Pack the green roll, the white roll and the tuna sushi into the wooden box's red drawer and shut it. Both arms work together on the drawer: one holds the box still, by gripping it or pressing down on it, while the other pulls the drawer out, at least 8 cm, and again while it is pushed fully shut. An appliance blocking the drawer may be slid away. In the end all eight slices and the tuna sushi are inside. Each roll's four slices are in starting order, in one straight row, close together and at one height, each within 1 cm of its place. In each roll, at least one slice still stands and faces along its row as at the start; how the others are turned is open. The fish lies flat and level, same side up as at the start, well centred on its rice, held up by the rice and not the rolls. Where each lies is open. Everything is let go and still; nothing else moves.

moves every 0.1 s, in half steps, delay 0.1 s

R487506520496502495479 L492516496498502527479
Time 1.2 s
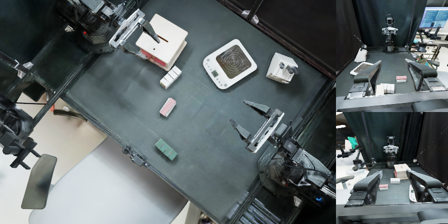C580 R552727292422495562562502579063 L488733341579503438438492422063

R476510538493506490479 L485530494494502552479
R455510571490508483489 L479532488492500566489
R441506591486510478500 L476528485491498569500
R430512610482512473500 L475528484494494569500
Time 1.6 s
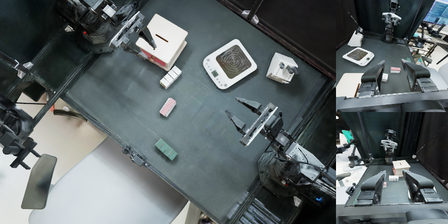C580 R546731300424506564564502577042 L486740340575525439446471421043

R423514617481510472500 L475530484499492568500
R418514621480508473500 L475532484500488567500
R421510624480508473500 L476532485502486566500
R421508624478504474500 L476532485506482565500
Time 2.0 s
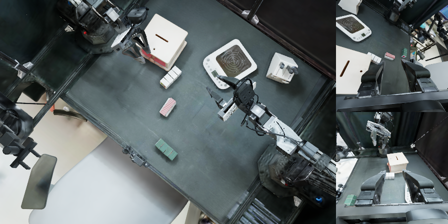C580 R533738319431530565568499573042 L482747339562555444471450419043

R421506624478500474500 L475532486506478565500
R419504623474492482500 L478528487515466554500
R418502621469486486500 L480526490522458543500
R419500618466484491500 L484524492532454529500
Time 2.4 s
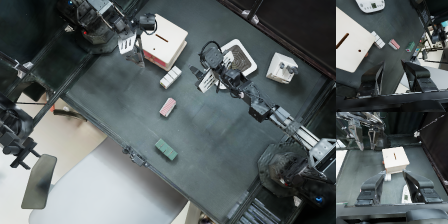C580 R518745341437553557566498575042 L478755338545579459509450414043

R420496617466482491500 L490526500537450522500
R436502598470482493500 L496524505538448514500
R450508580472482493500 L500522507540448510500
R468508551480486497500 L504522512541446504500
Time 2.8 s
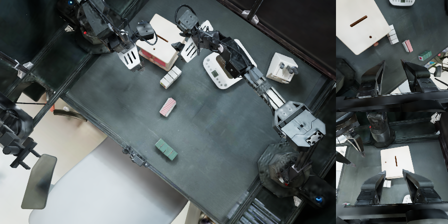C580 R505753359438570534558512580042 L476762338539592492545473415043

R483504528486490498500 L504524515541446502500
R491490514492494503500 L508520517540448497500
R495480506496494505500 L508518517539452496500
R498470507502496506500 L508512514531464494500
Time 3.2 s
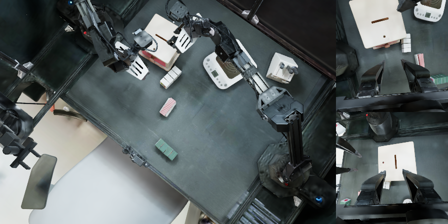C580 R502762364439577521554520582042 L476768341534590529573495432043

R500464507504498505500 L506506511524474492500
R499458506505498506500 L505500506517482492500
R500460507505498506500 L504498505512488493500
R500456507506500505500 L502492503506494495500
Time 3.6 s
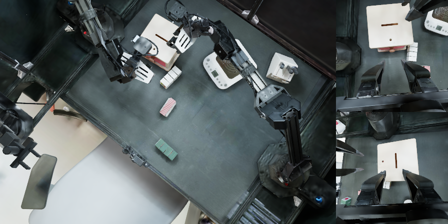C580 R502765364440578518553522582042 L478771343529583547583502445043

R500452507506500505500 L502488499
R499446508508500507500 L500488497
R500448507508500507500 L499488498
R500450507508500507500 L500488497
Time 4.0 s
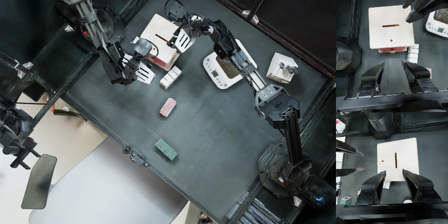C580 R502766364440578517552523582042 L478771344529582550584503446043

R500448507508502507500 L500488497
R500448507508502507500 L500488497
R500448507508500507500 L500488497
R500448507508500507500 L500488497
R500448507509500506500 L499488498
R500448507508502507500 L499492498
R500448507508502507500 L499494498
